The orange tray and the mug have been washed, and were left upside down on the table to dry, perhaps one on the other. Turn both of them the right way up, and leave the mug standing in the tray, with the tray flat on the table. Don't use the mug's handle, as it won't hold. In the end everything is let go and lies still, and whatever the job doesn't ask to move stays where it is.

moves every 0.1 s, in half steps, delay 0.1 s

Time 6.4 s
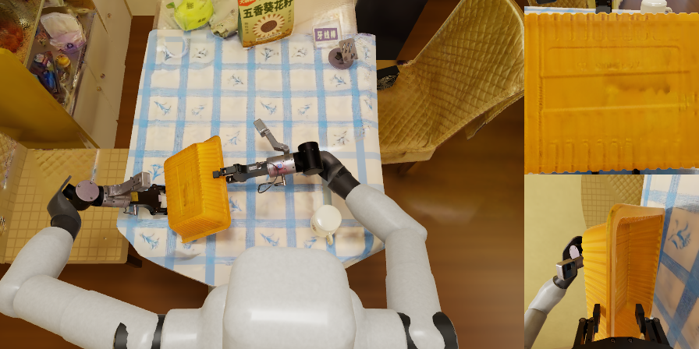C570 R469760345402512486512599503046e579724296 L435792338579560512515500401045e388702269

R470498481 L517496504503500485500
R485512486 L517496504503500492500
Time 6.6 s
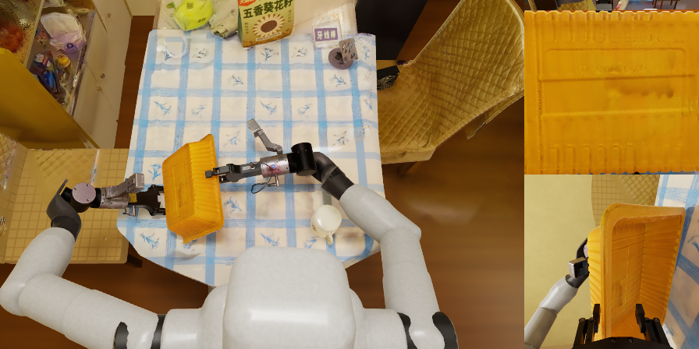C570 R466758345401509486509600502046e577725296 L435792338582557513516500401045e389704269

R495516488 L515496505
R498520489 L517496504
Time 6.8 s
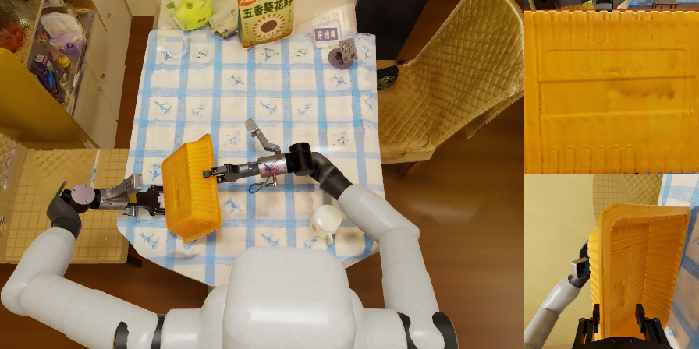C570 R465757344401509485509600502046e577725296 L435792338582556513516500401045e389704269

R499520490 L517496504
R499520490 L517496504
R499520490 L517496504
R499520490 L515496505
R499520490 L515496505
R499520490 L517496504
R499520490 L517496504
R499520490 L515496505
R499520490 L515496505
R499520490 L517496504
R499514490499498496460 L517496504
